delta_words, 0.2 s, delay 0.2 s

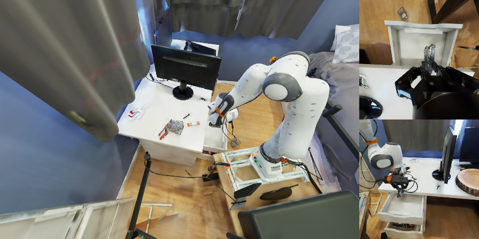R 274 995 603, 0 100 0, -17 0 -98, 32. Camera 1046, 0 84 55, 100 0 0

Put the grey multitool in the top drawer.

R right 13 down 76 near 13 cw 3 close 22
